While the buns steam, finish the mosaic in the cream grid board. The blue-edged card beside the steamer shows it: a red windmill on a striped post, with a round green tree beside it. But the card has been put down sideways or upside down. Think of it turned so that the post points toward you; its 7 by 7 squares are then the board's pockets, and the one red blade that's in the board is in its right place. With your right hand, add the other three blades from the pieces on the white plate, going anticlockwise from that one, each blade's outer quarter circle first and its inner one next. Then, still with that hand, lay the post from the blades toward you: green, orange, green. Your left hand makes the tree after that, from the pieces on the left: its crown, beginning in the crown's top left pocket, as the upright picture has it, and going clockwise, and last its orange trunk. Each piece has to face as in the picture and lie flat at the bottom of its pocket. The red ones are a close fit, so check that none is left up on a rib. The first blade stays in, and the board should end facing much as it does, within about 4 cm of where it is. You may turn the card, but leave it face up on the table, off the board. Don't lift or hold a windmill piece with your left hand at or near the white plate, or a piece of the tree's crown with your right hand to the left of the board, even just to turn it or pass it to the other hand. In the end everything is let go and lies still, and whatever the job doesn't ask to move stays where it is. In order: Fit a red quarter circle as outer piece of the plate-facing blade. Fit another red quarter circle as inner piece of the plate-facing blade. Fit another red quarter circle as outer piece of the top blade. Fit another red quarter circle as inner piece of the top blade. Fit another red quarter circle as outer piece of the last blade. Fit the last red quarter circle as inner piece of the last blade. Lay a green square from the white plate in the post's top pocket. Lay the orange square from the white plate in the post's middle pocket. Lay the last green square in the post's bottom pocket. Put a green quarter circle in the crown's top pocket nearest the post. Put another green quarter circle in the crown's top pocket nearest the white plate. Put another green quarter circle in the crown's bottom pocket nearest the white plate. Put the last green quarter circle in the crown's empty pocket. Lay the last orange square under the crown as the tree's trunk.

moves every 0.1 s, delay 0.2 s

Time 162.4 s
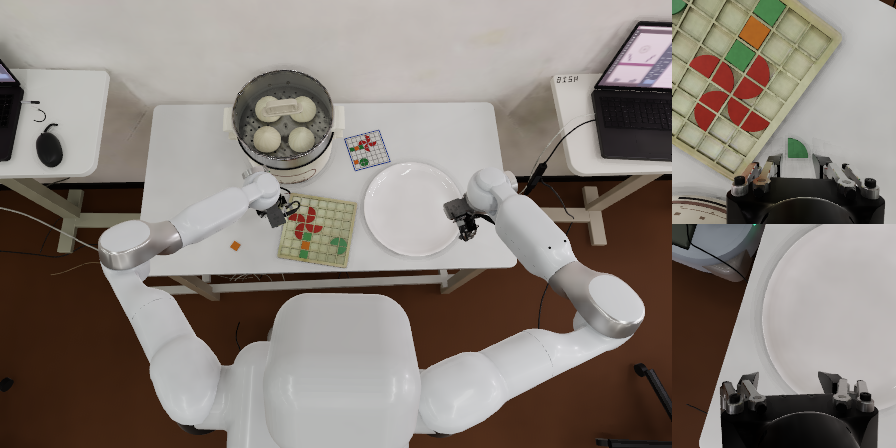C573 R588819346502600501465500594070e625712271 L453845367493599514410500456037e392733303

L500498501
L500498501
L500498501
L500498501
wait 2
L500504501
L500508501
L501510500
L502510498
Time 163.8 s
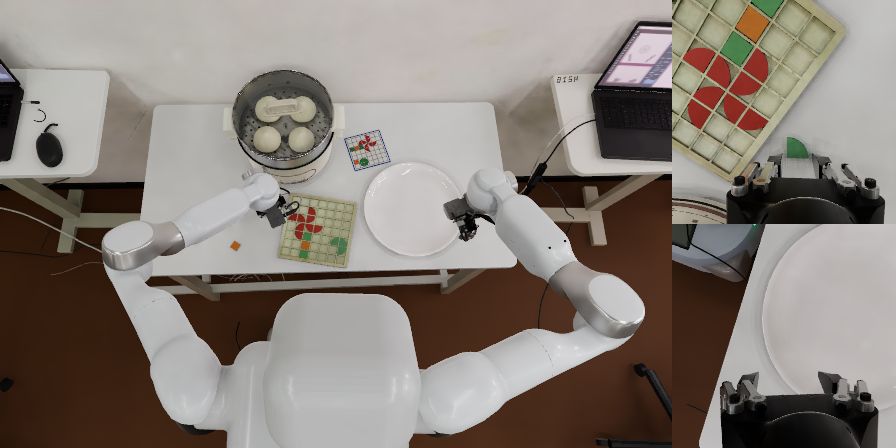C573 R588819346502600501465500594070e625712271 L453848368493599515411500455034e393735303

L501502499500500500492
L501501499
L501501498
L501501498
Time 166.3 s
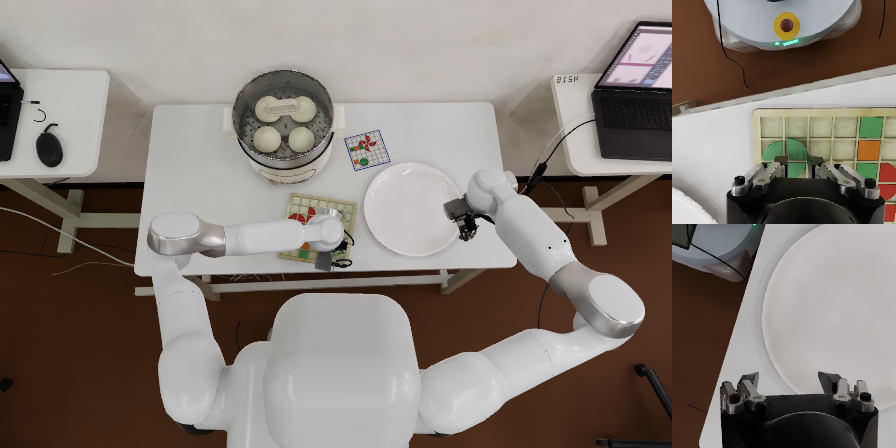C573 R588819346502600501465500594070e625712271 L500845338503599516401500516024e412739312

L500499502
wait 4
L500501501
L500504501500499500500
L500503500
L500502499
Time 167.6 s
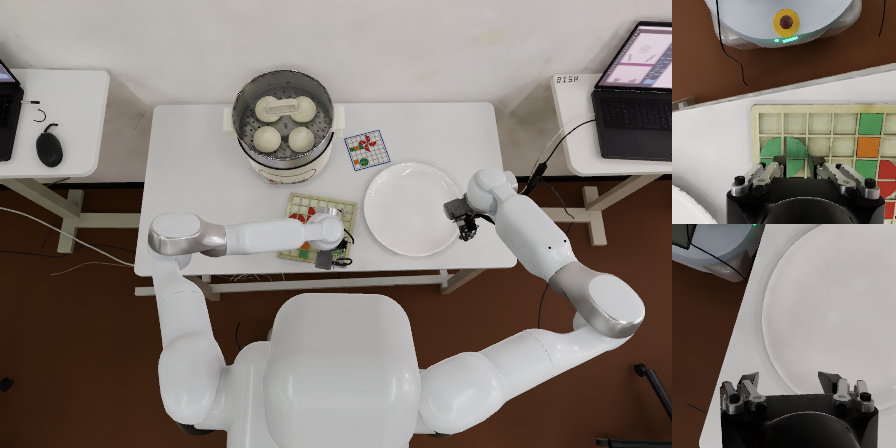C573 R588819346502600501465500594070e625712271 L500846340502599517401500516030e412740312

L500501498
hold
hold
L504501499
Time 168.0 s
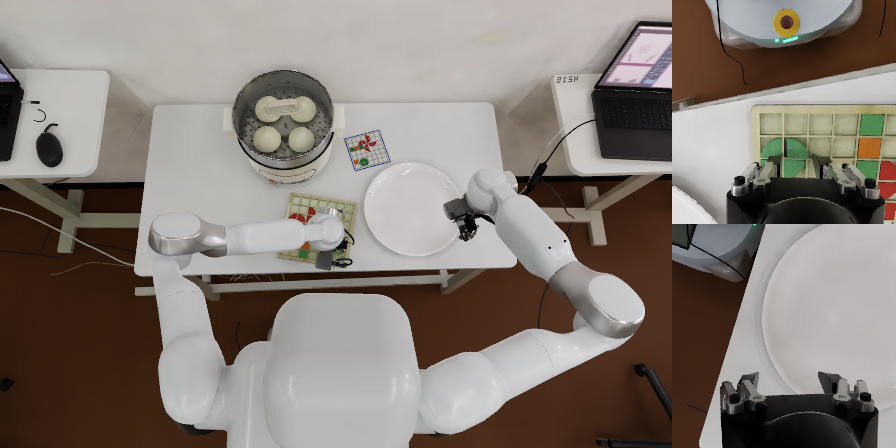C573 R588819346502600501465500594070e625712271 L501846339502599517401500516037e413740312

L508500499
L508500498
L506500499
L501500499
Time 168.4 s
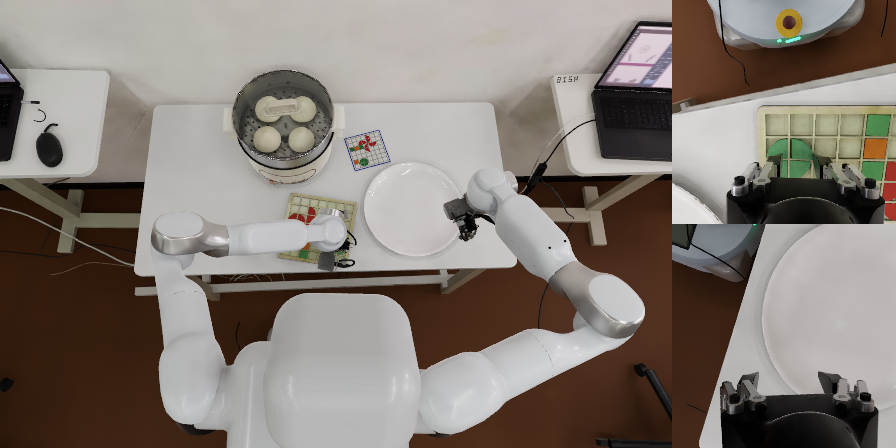C573 R588819346502600501465500594070e625712271 L503846339503599517401500516037e414740312

L497500499
L495500492
L495500486
L504501482
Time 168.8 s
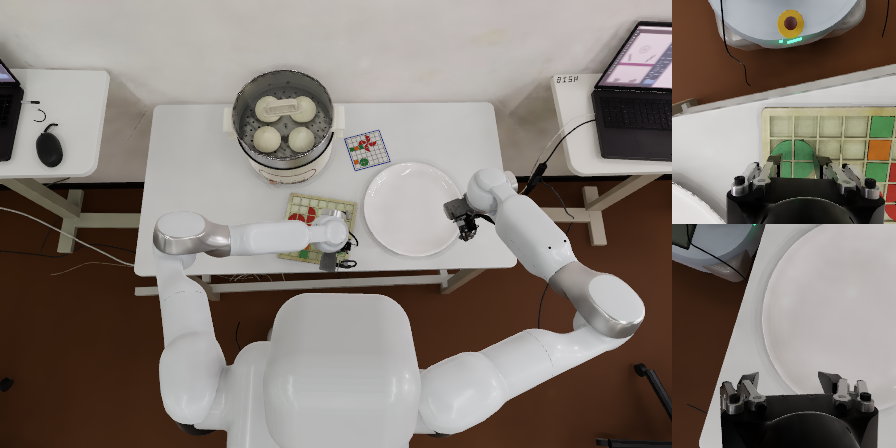C573 R588819346502600501465500594070e625712271 L503846338503599517401500516037e415741312

L511501483
L511500493
L507500502
L502500509
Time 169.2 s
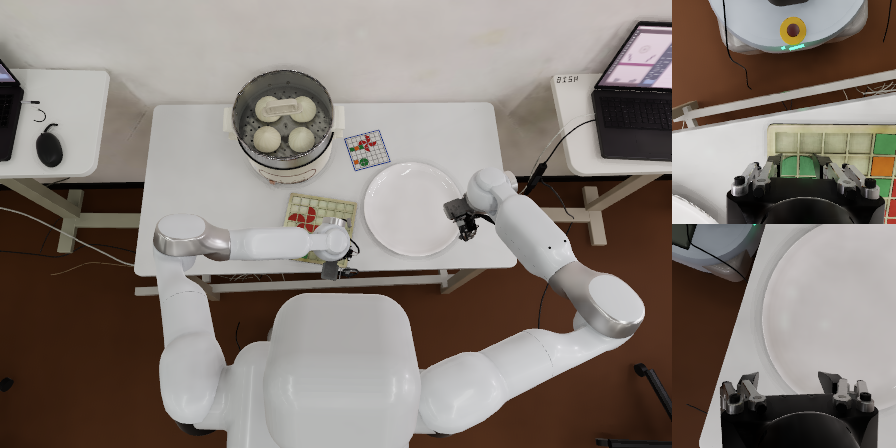C573 R588819346502600501465500594070e625712271 L505846333502599517401500516037e415742312

L503499510
L502497507
L501495504
L495496504500500500479
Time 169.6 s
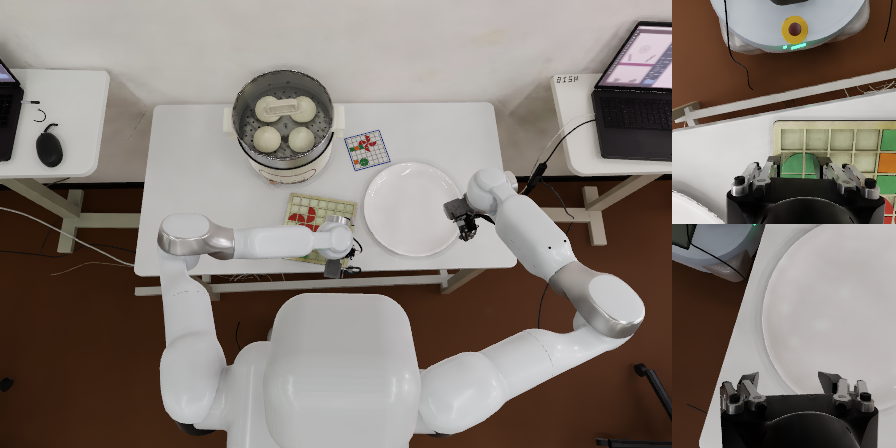C573 R588819346502600501465500594070e625712271 L506846334502599516401500516037e416742312

L490498506500500500479
L488499507500499500485
L492499505
L494500504500500500492
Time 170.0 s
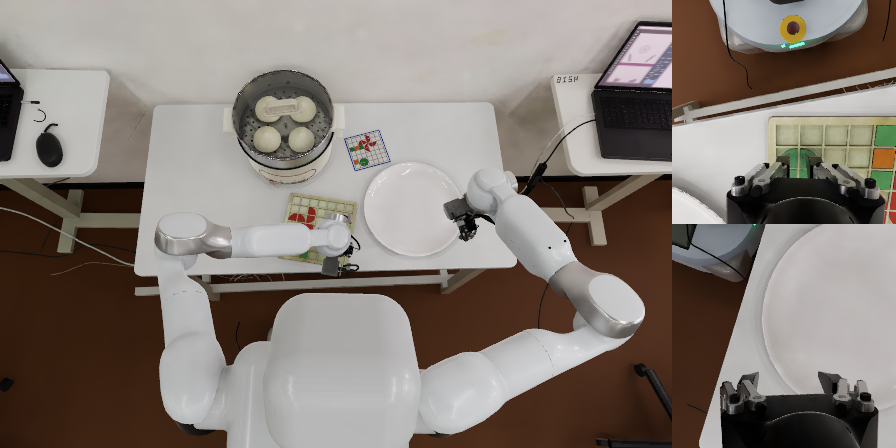C573 R588819346502600501465500594070e625712271 L504846336502599516401500516019e415741312

L494501504500500500493
L493501505500500500495
L494503504
L496505503
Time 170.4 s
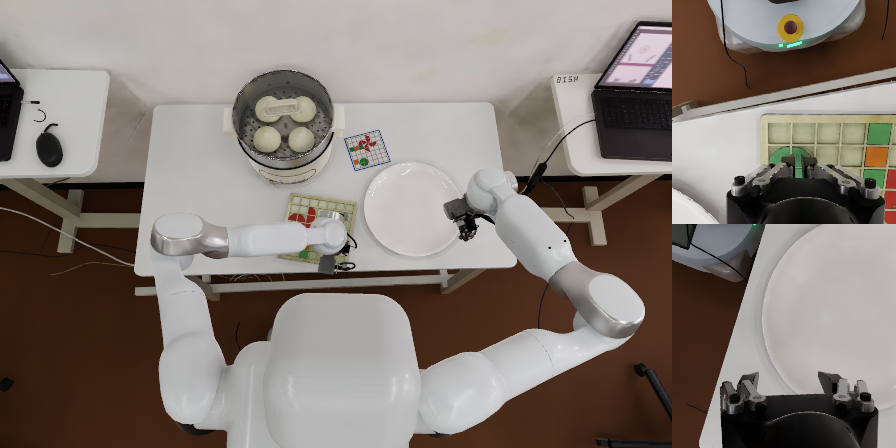C573 R588819346502600501465500594070e625712271 L502846336503599516401500516010e413741312

L498504501
L498503500
L499502500
hold
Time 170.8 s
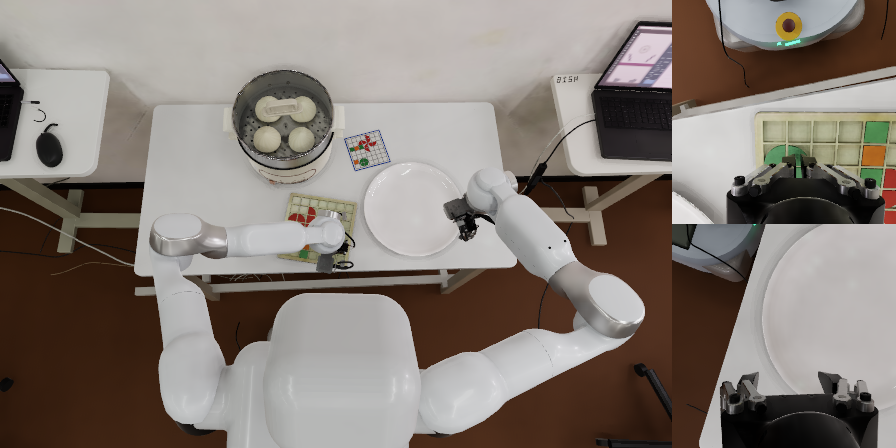C573 R588819346502600501465500594070e625712271 L501847337503599516401500516009e412741311

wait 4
L492493500500497500500
L485485500500494501500
L464483502498485501529
L451484505498478499529
L437490506497474500521
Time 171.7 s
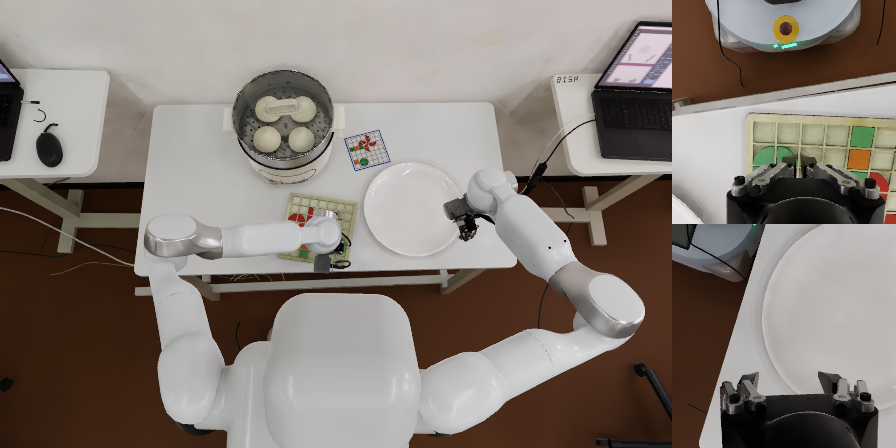C573 R588819346502600501465500594070e625712271 L496845337501599515400499508012e408739310

L438493502497474499506
L438496502497474499500
L437498501497474499500
L438498503497473498500
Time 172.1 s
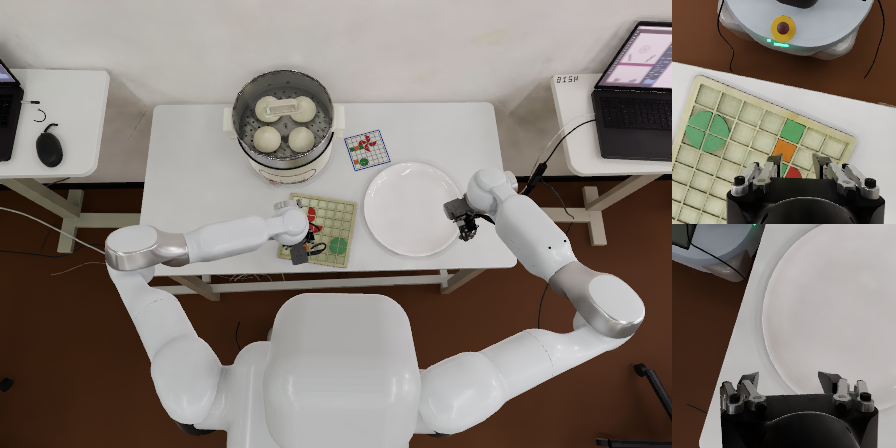C573 R588819346502600501465500594070e625712271 L472841339496599510404499472037e392736301

L438499502497473498500
L437500504498473498500
L438501504498474498500
L445503504498477498500
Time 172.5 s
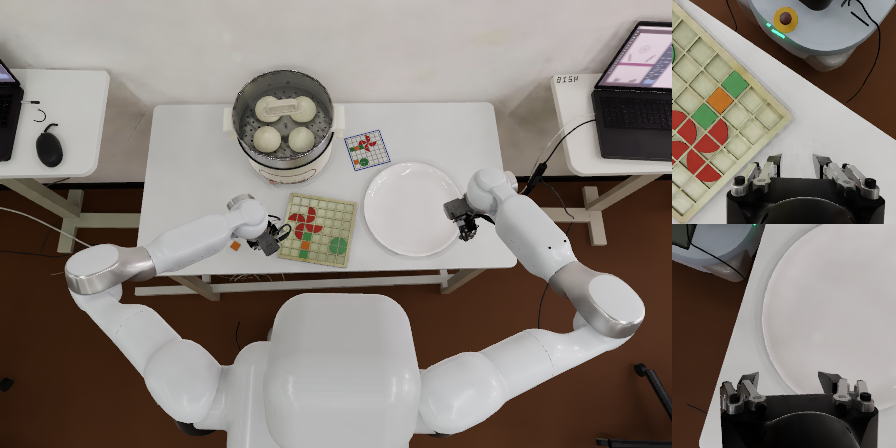C573 R588819346502600501465500594070e625712271 L447841340496600504421499439037e378732288

L453504504499481498500
L468506503499487499500
L478508502500491500500
L493505502500496499500
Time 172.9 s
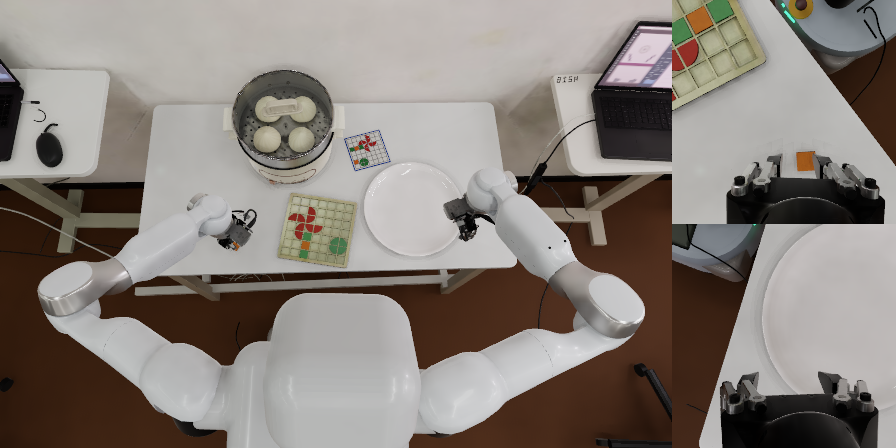C573 R588819346502600501465500594070e625712271 L426843342499600500442499418037e370729279

L496501500
L499499502
L500499501
L500498501
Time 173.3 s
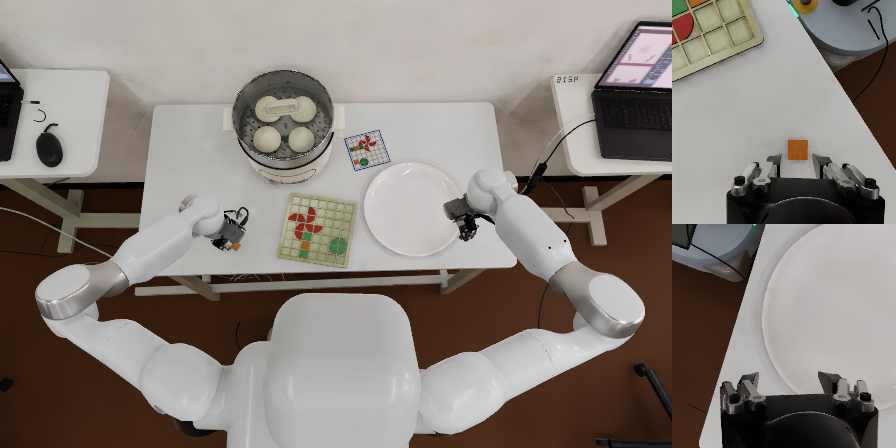C573 R588819346502600501465500594070e625712271 L423845342499600500447499415037e370730277

L500498501
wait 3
L500504500
L499509500
L499510499
L500509499
L501506500500500500494
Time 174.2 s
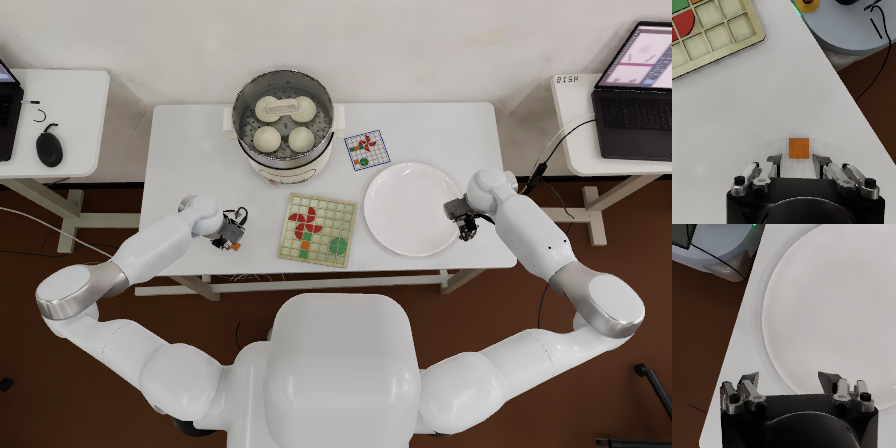C573 R588819346502600501465500594070e625712271 L422846342499600500447500415037e370730277

L500505499500500500494
L500503499500500501484
L500502499500500501487
L501502499500500500492
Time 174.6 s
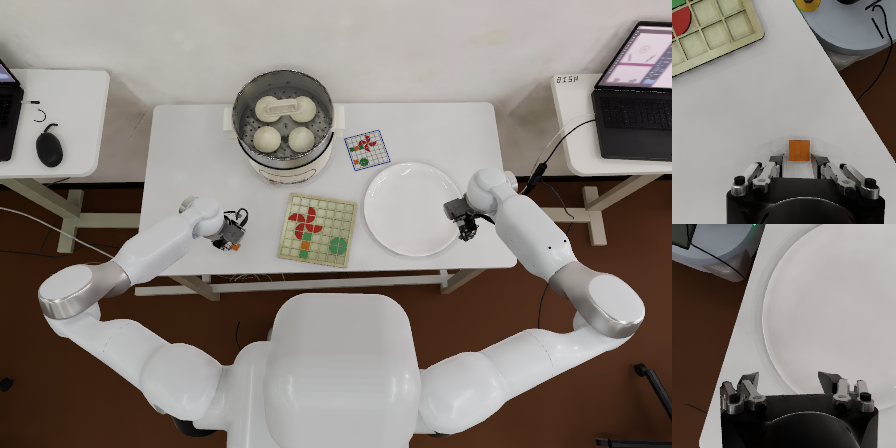C573 R588819346502600501465500594070e625712271 L422848343500600500447500415031e370731277

L501502499
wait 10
L507492498500503500500
L513483498500506500500
L534479498500514500500
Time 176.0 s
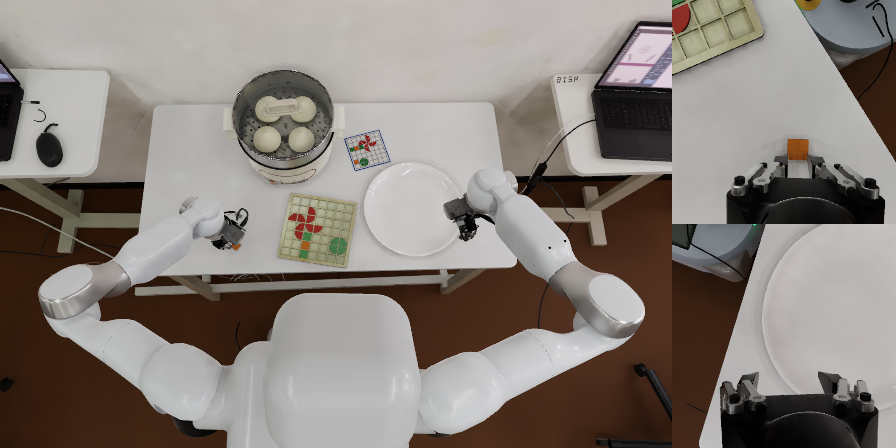C573 R588819346502600501465500594070e625712271 L423848342499600500447500415024e370731278

L550481499501521500500
L565488496500526499500
L565493495500527500500
L564496495501527500500
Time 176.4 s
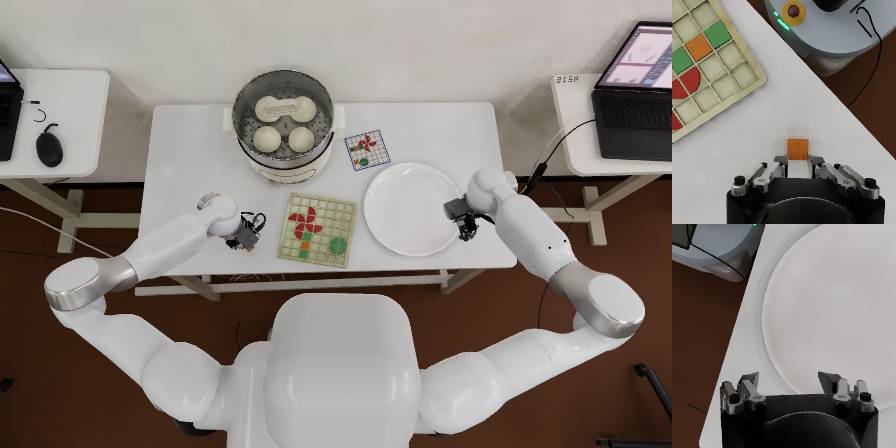C573 R588819346502600501465500594070e625712271 L438842340499600500430499429024e374731283

L564497495500527499500e532513530
L562497495500527500500
L563498497501526500500
L561500497501526500500
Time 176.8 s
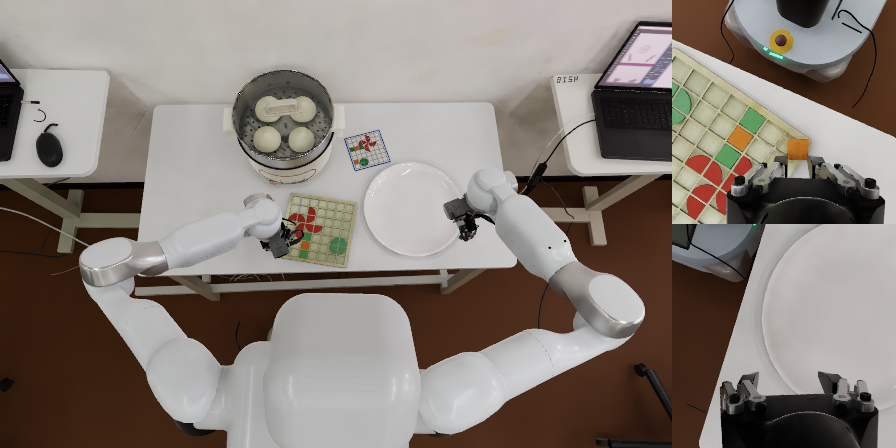C573 R588819346502600501465500594070e625712271 L464841336500600500408500462024e386735296

L559501498500526500500
L550504499500522501500
L542505501501518501500
L525508502501511501500
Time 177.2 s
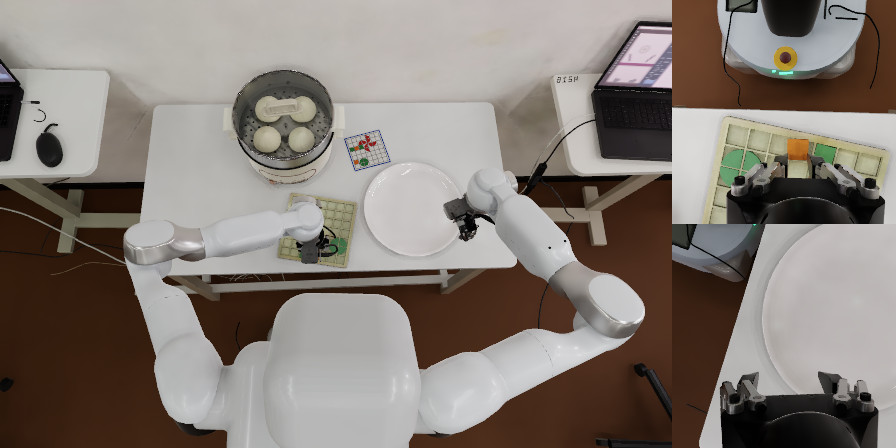C573 R588819346502600501465500594070e625712271 L490842333501600500400501499024e403739307

L516510503501506500500e518497510
L504507503e509495506
L499501503
L498498504
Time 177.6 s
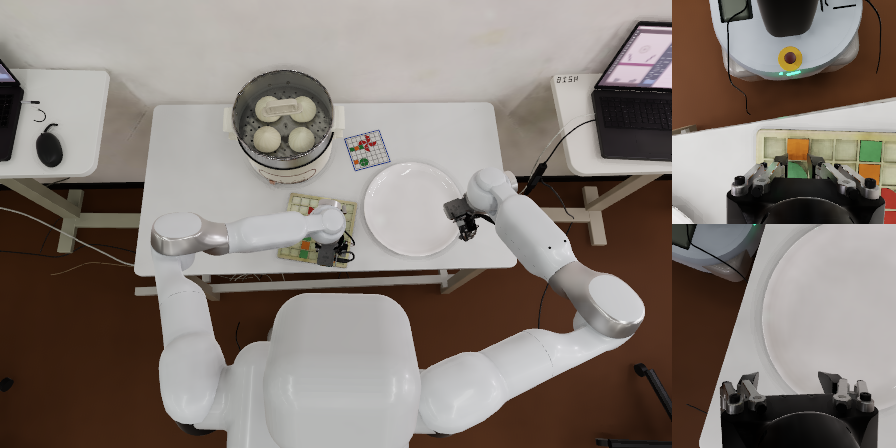C573 R588819346502600501465500594070e625712271 L500846332500600500401500514024e414741312

L499499504
L499499504
L499498503
L499498502
hold
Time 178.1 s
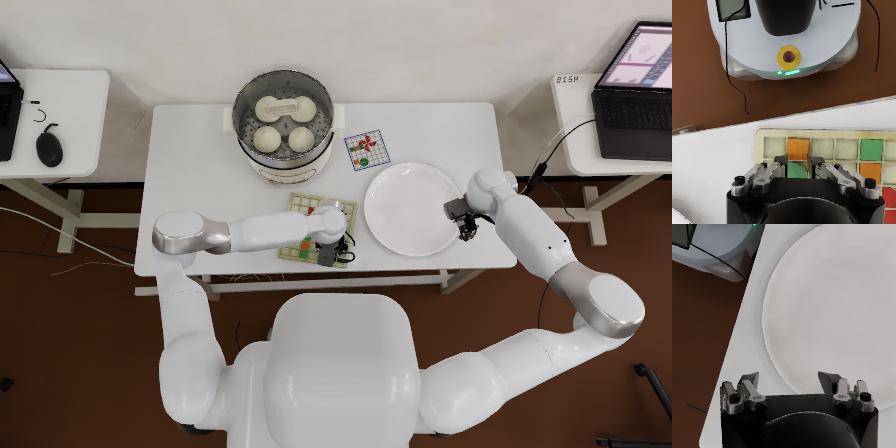C573 R588819346502600501465500594070e625712271 L500846332500600501401500514024e414740312

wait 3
L500502500
L500504500
L500504500
L500503499
L500502499
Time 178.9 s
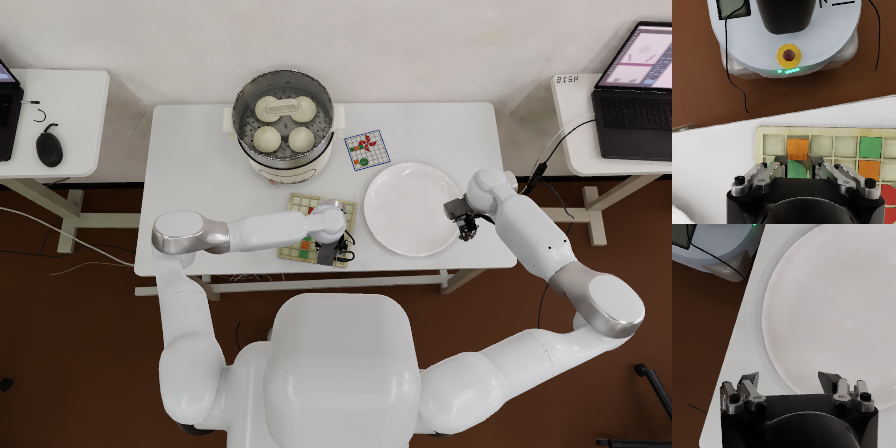C573 R588819346502600501465500594070e625712271 L500846333500600501401500514024e414740313

L500502499
L501501499
L501501499
hold
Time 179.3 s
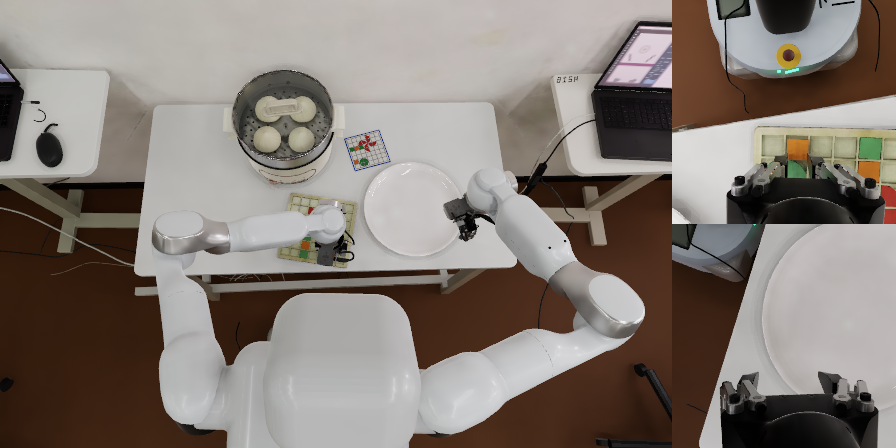C573 R588819346502600501465500594070e625712271 L500846333500600501401500514024e414740312

hold
hold
hold
hold
L501500500
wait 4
L500500500500500500509
L500500500500500500509
L500500500500500500507
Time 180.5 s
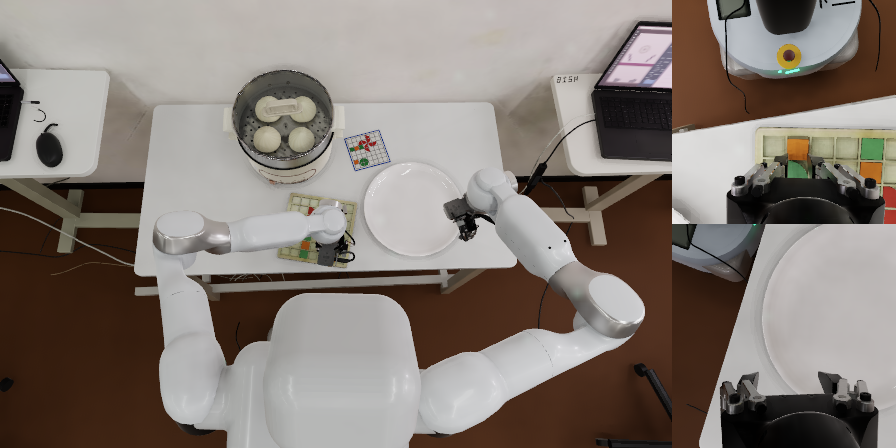C573 R588819346502600501465500594070e625712271 L500846333500600501401500514025e415740312

hold
hold
hold
hold
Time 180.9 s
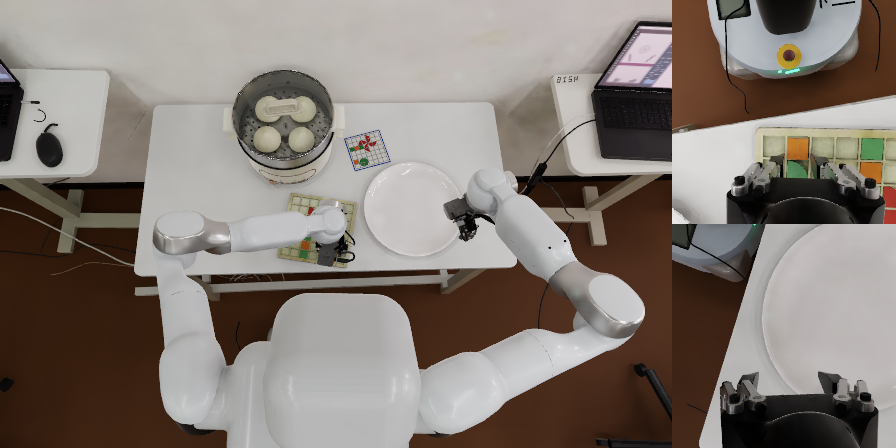C573 R588819346502600501465500594070e625712271 L500846333500600501401500514032e415740313

L500498504
L501497508
L501497510
L502498510
L501500506500500500489
L501501502500500500488
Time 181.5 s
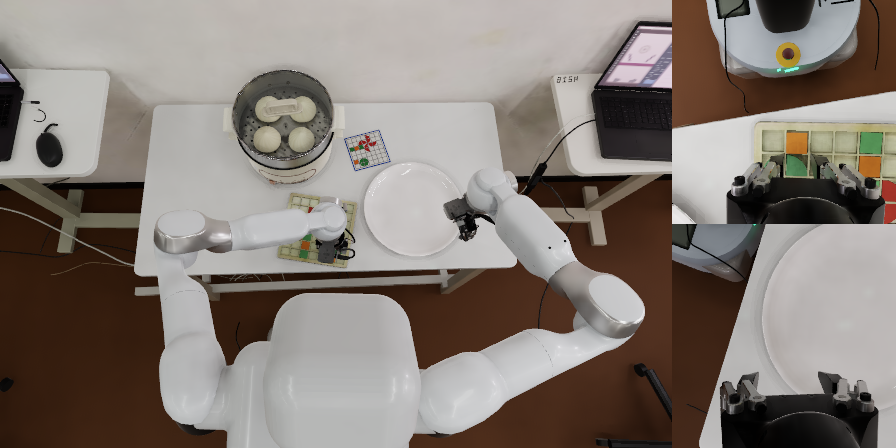C573 R588819346502600501465500594070e625712271 L500846335500600501401500514032e415740313

L501501498500500500491
L500500495
L499500493
L498500492
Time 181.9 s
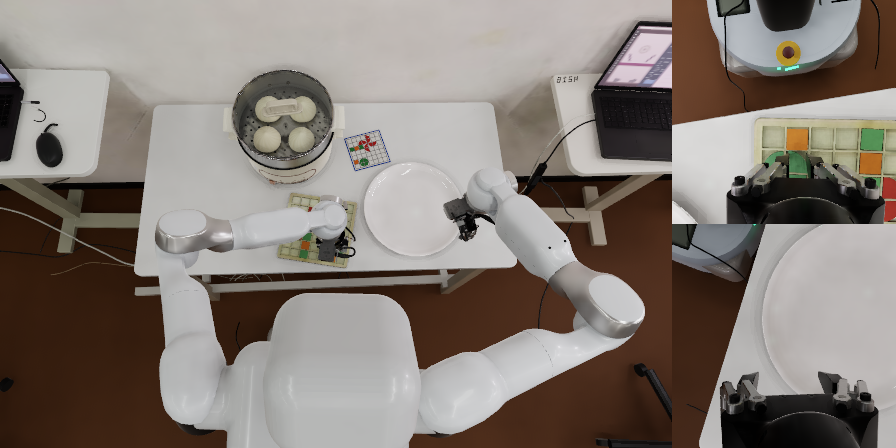C573 R588819346502600501465500594070e625712271 L501847335500600501401500514021e416740313

L497498495
L498495497e498492503
L498497496500499500489e498492502
L498499496501500500489
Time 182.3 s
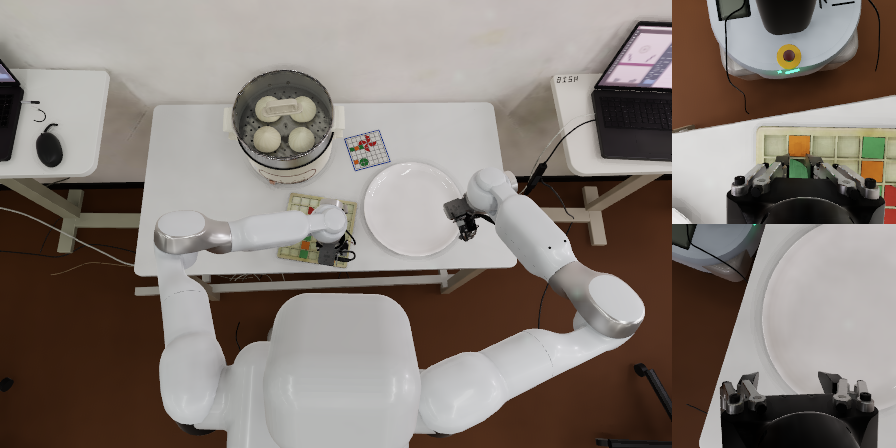C573 R588819346502600501465500594070e625712271 L501846332500600500401500514021e415740313

L498502493500500500492
L498501494
L498504496
L498506499
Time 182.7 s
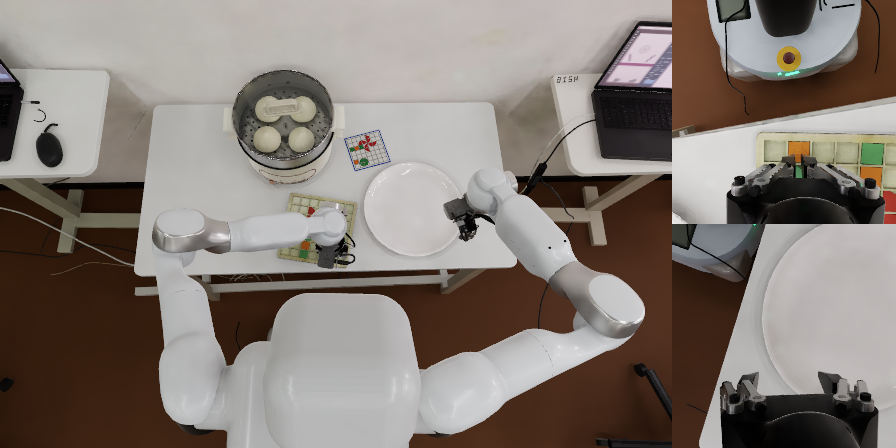C573 R588819346502600501465500594070e625712271 L500846331500600501401500514009e415739313

L499504500
L499502501
hold
hold
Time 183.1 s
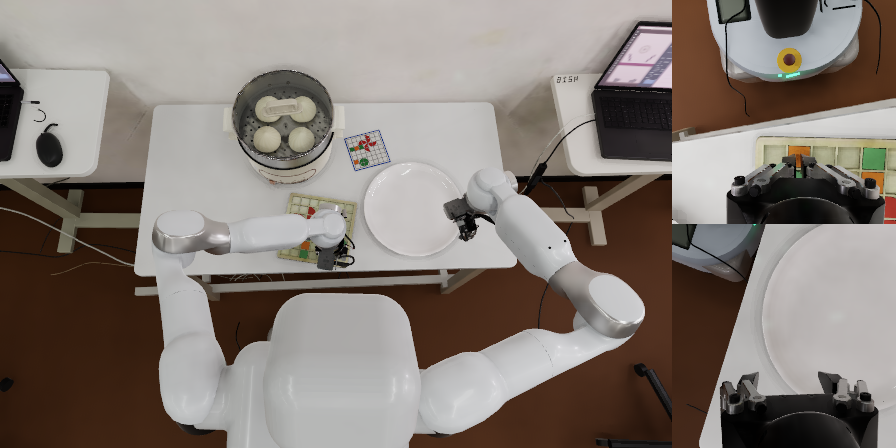C573 R588819346502600501465500594070e625712271 L500847330500600501401500514009e414739313

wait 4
L497488500
L496475501500498500500
L486457506501492500540
L476448510501486500540
L459458514501476499540
L449471516501469499533e453474480
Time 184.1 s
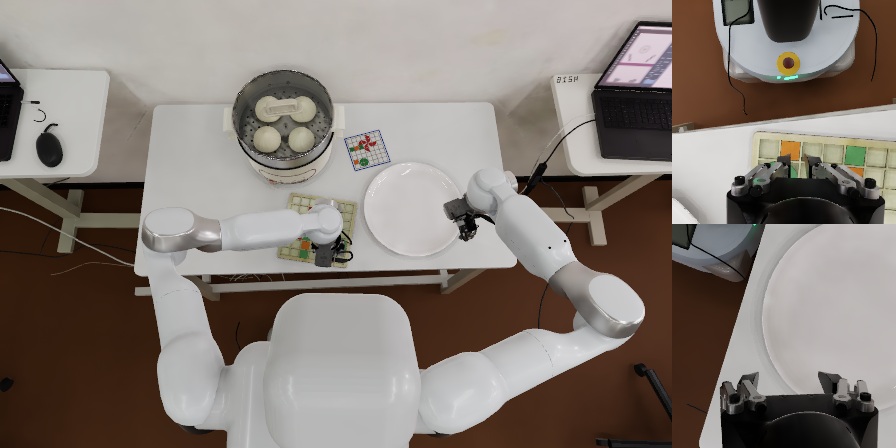C573 R588819346502600501465500594070e625712271 L496837330499600500400499506028e409734312

L439487515500466501521e454478475
L440492517501467501511
L439498514501466500500
L439498515501465499500
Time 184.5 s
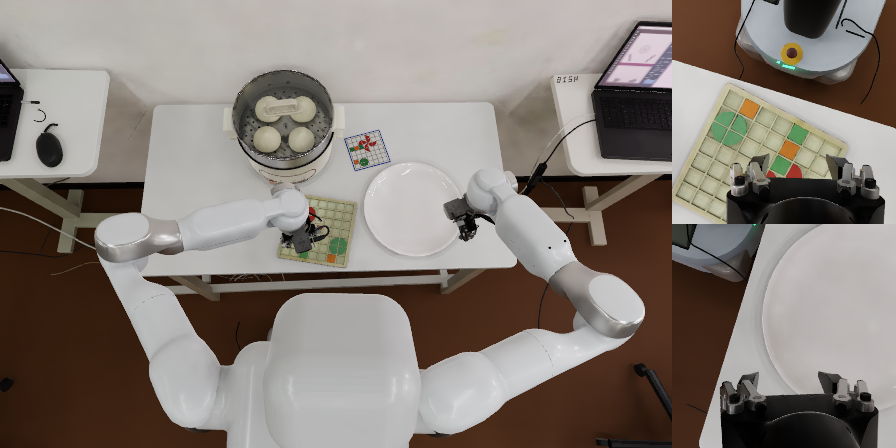C573 R588819346502600501465500594070e625712271 L475827338499600500407499462069e392726304

L441494513500466500500
L442488515500467500500
L450484514500472500500
L456483512500475500500
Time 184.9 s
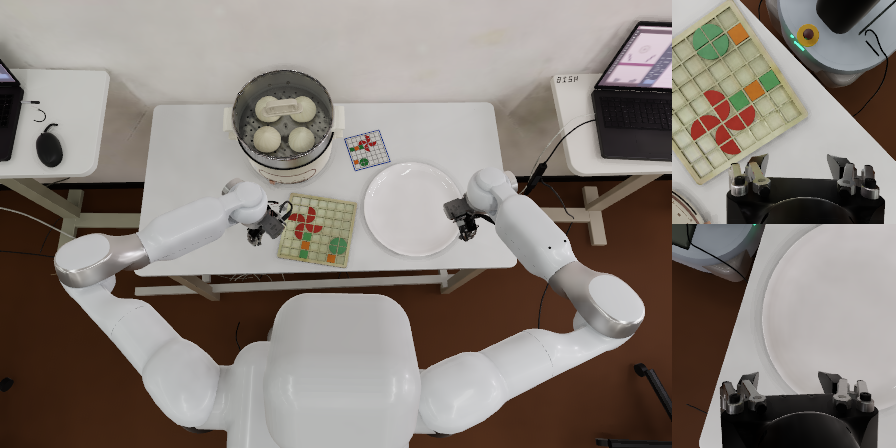C573 R588819346502600501465500594070e625712271 L451825344499600500436499423070e378723292

L470486509501483500500
L478488508501488500500e493487492
L490494504500494500500e497490498
L494497504
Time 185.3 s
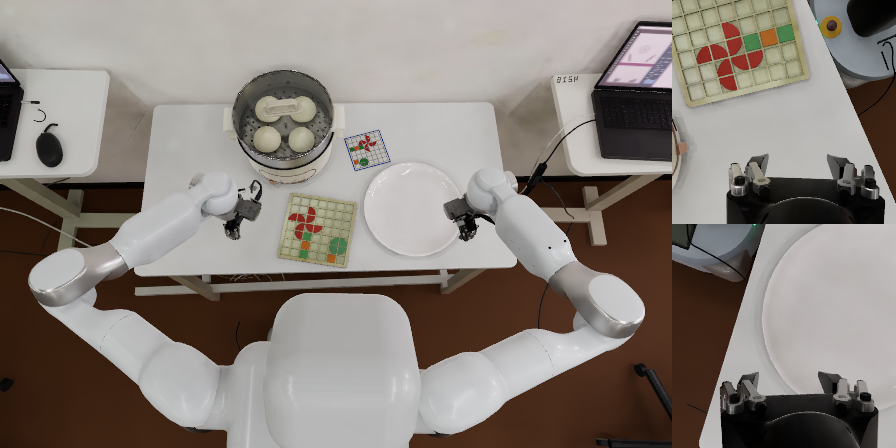C573 R588819346502600501465500594070e625712271 L435820348499600500462499407070e371720284

L498499501
hold
hold
hold
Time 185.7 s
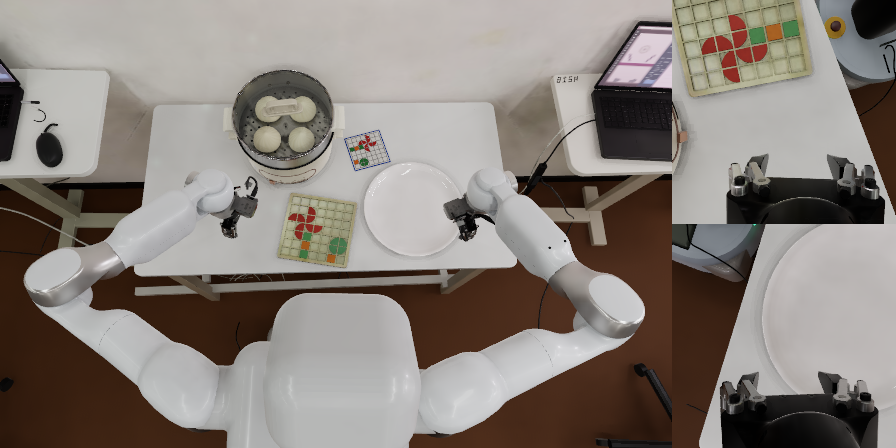C573 R588819346502600501465500594070e625712271 L433819349499600500465499406070e371718284

hold
hold
hold
hold
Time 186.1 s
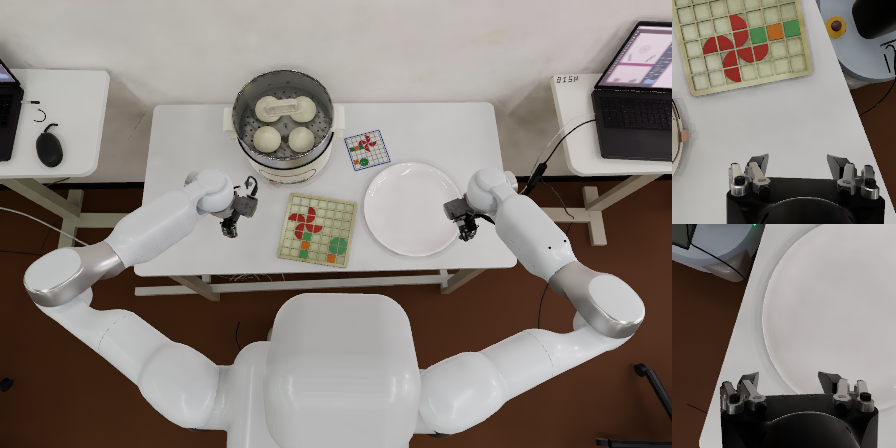C573 R588819346502600501465500594070e625712271 L433819349499600500465500406070e371718284

hold
hold
hold
hold
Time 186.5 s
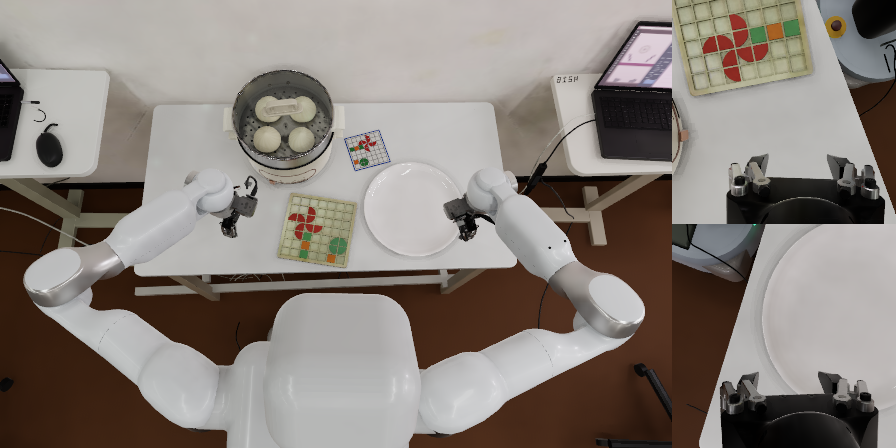C573 R588819346502600501465500594070e625712271 L433819349499600500465500406070e371718284

hold
hold
hold
hold
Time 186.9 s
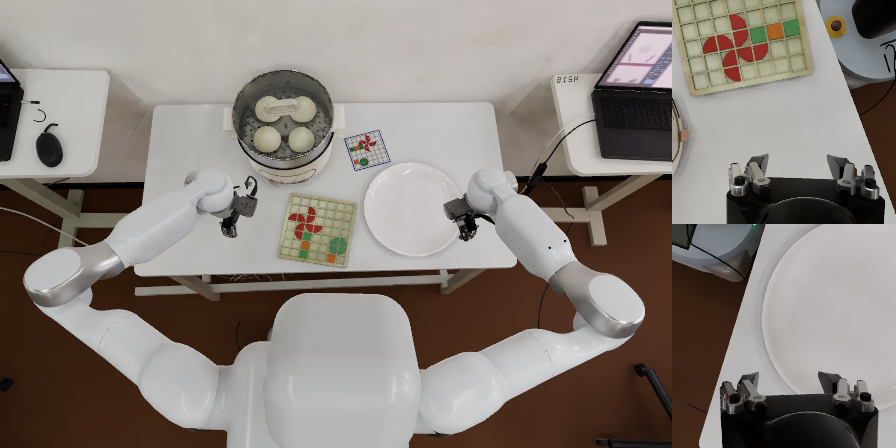C573 R588819346502600501465500594070e625712271 L433819349499600500465500406070e371718284

done
